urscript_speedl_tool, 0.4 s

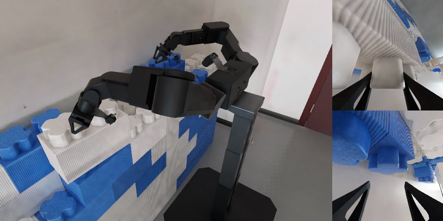R -62 482 1246, -69 72 -12, 17 0 -99, 70. L -316 480 604, -53 85 -2, 4 0 -100, 55. Camera 1640, 0 56 83, 100 0 0

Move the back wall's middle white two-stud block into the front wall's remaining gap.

speedl(in_tool([-0.002, 0.000, 0.002, 0.00, 0.00, 0.00]), a=5) # right
rq_move(72) # right
speedl(in_tool([-0.126, 0.177, 0.070, 0.06, -0.01, 0.10]), a=5) # left
rq_move(154) # left
